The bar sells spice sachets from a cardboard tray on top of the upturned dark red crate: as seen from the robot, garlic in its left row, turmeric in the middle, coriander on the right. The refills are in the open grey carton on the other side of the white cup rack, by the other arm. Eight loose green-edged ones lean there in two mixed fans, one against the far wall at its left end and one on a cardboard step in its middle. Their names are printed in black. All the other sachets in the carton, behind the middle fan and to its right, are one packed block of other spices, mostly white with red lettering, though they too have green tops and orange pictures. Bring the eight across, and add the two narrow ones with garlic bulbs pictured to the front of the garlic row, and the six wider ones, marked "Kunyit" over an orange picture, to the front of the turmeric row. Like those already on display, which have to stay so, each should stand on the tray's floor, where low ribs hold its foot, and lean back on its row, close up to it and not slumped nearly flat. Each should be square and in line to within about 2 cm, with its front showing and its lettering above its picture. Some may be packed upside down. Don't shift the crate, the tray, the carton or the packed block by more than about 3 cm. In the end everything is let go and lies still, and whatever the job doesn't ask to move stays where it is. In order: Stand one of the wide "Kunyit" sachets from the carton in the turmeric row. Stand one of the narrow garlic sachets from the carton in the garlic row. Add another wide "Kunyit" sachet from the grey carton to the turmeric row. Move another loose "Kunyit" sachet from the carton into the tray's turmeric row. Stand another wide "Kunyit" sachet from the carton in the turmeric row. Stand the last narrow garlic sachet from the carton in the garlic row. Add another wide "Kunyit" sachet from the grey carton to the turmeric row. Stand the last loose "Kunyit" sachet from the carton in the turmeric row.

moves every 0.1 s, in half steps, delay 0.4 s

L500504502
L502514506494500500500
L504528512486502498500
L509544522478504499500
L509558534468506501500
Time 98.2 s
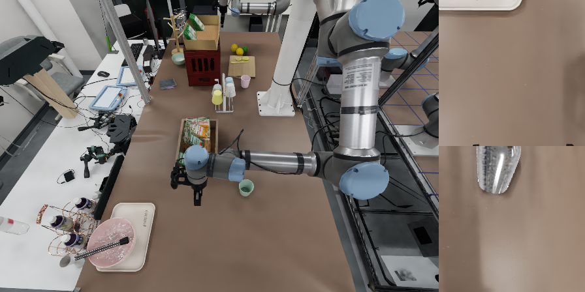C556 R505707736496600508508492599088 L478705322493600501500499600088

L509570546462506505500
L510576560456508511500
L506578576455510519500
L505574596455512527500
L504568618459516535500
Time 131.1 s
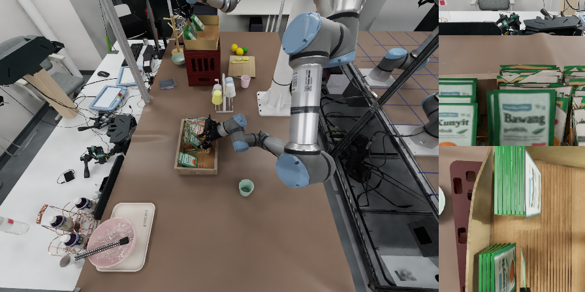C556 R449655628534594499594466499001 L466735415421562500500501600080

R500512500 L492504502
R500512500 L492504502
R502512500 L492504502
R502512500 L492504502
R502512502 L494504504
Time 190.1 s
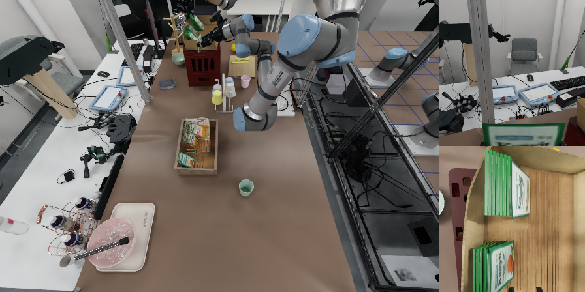C556 R450646628534594500594466498025 L469641529414544526529501596075

R500500494
R497498474502502502500
R496496444506504504500
R495492404510504508500
R496486364514506512500
R500482326517508517500
R507478294517510521500
R517472267515512526500
R528468247513514528500
R524472301509512522500
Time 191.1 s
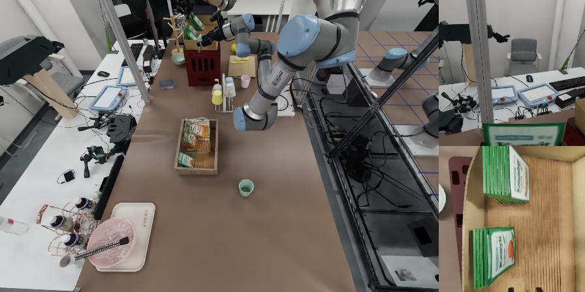C556 R450646618532595502595468495025 L469641529414544526530500596075

R535468293505512524500
R545462286501514524500
R559454270499516528500
R570448262495520528500
R577444267491520526500
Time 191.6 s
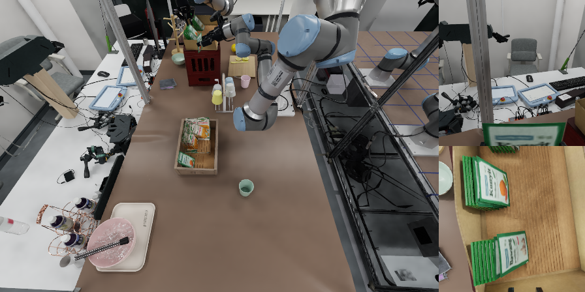C556 R452643586521597508597480487025 L469641529414544526530500596075

R579442285489520524500
R576444311487518520500
R567450346489514516500
R552462388490510512500
R534474427492506508500
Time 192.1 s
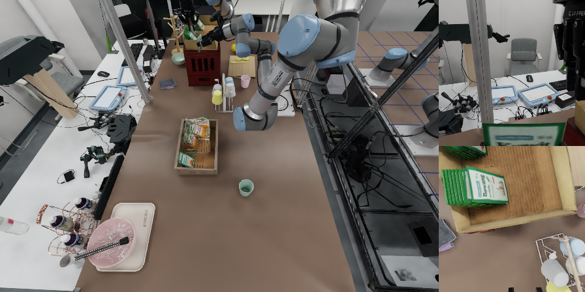C556 R460637552509599507597493478025 L469641529414544526530500596075

R521482457496504506500
R511490476
R506492488
R504494494
R502494496
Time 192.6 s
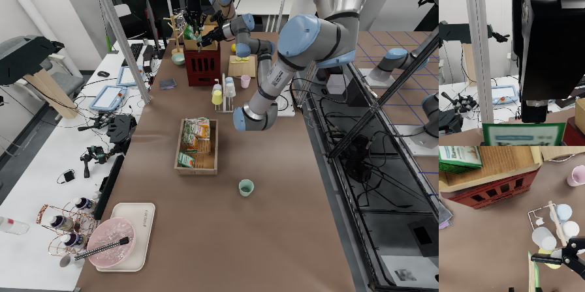C556 R469630530501600501596499471025 L469641529414544526530500596075

R502496496
R500496498
R500496498
R500496498
R500496498
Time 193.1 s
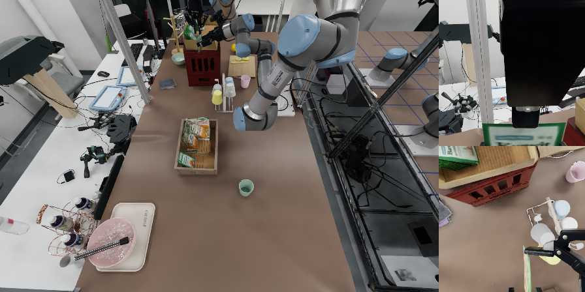C556 R470630529500600501596500470025 L469641529414544526530500596075

R500496498
R500496498
R500496498
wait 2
R500510500
R500522500
R500530500
R500540502
R500540502
R500538502
R500528502
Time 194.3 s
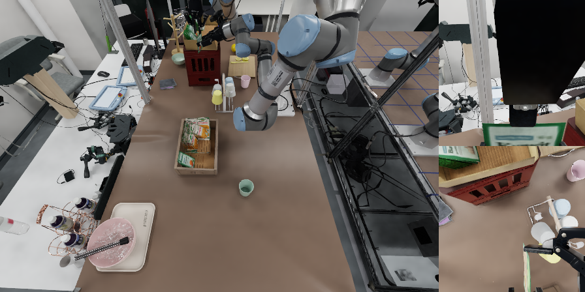C556 R470630529499600500596501471025 L469641529414544526530500596075

R500520502
R500514504500500498475
R502510504500500498475
R502508502500500498475
R502506502
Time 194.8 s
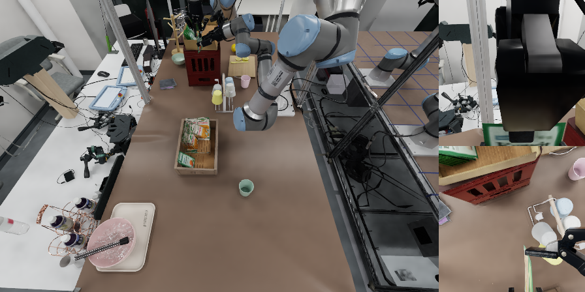C556 R470634529499600500596501471025 L469641529414544526530500596075

R500504502500500500487
R498502506
R498502506 L502500502500500500514
R498502506 L502500502500500500514
R496502506 L502500502500500500514
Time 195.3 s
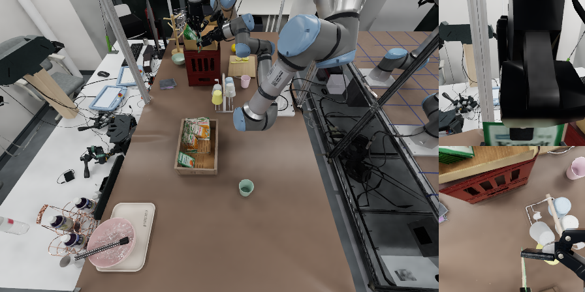C556 R471635528500600499596499471002 L469641529414544526529500596075

R496502506 L502500500500500500514
R494492506 L504494500500500500512
R494478506 L506486498
R490468506 L508480498
R490458504 L510474498
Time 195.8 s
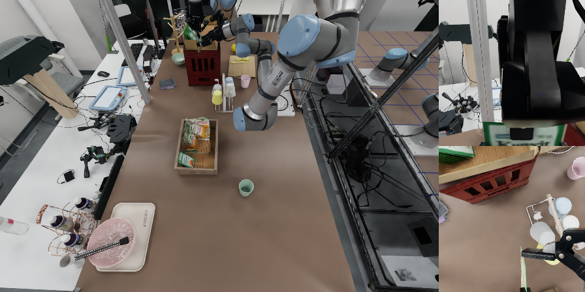C556 R471635528500600500596500471001 L469641529414544526529500596082

R488452504 L512472498
R492462504 L510478498
R494474502 L508484500
R496484502 L504492500
R498492502 L502496500
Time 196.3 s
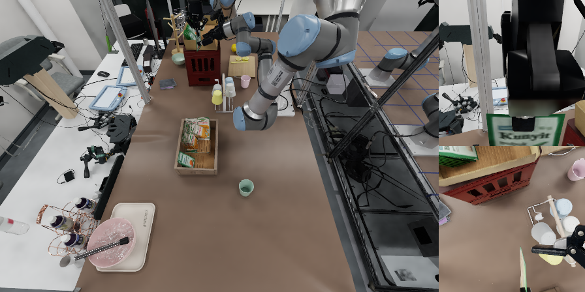C556 R470632529500600500596500471001 L470639529414544526529500596089

R498494502
R498496502
hold
hold
hold
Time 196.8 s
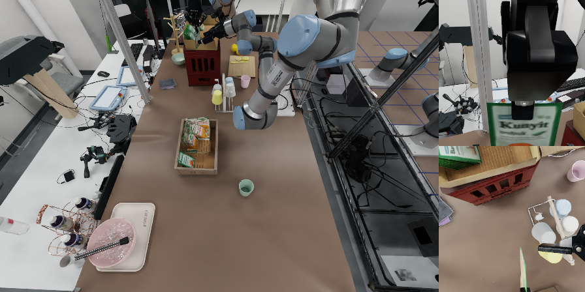C556 R469629529500600500596500471001 L471637529414544526529500596089

R496500508
R489506526504498496499
R476514557506494494499
R461524595510490490499
R448534638512486486499
R440538674511484482499
R435540708511482478499
R435540734509480474499
R440538754505480472499
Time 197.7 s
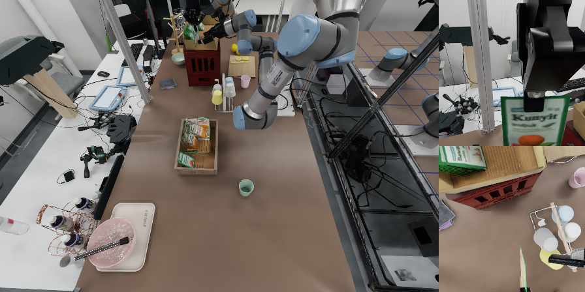C556 R466629535502600502596499473001 L471637529414544526529500596089

R456528699503484478499
R465524705499486476499
R473520711495486476499
R479518727491486474499
R487514735487486474499
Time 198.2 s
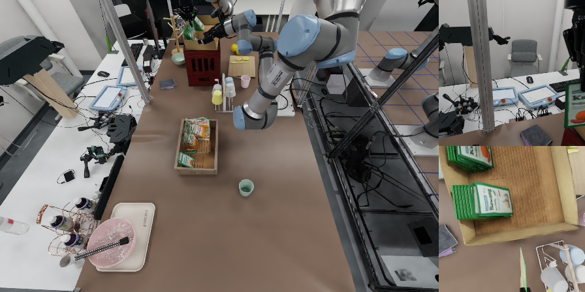C556 R456635570514599509598487483001 L471637529414544526529500596089

R497512728485488474499
R505508710483490479499
R510506682483492483499
R511504650484494487499
R512504610488494490499
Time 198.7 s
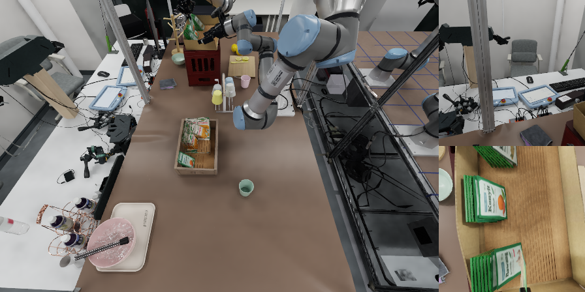C556 R452638602526596507596475491001 L471637529414544526529500596089

R508502570492496494499
R505502542496498496499
R503502522
R502502512
R502504506
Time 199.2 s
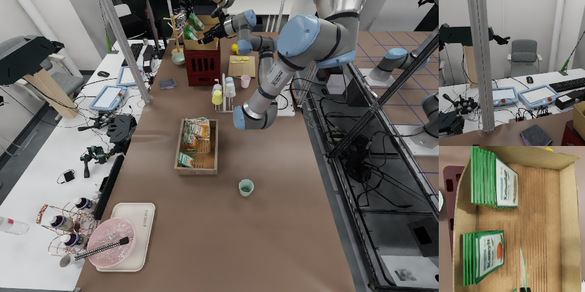C556 R453638624533594501594467497001 L471637529414544526529500596089

R502504504
R500504504
R500504502
hold
hold
